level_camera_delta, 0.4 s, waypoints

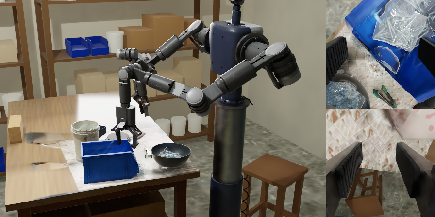R -103 754 1996, 13 99 6, -50 2 86, 38. L -163 759 1586, 0 100 0, -90 0 43, 73. Camera 908, 0 34 94, 100 0 0

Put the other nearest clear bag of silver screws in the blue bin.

R500500500500500500502 L552453452500500500502
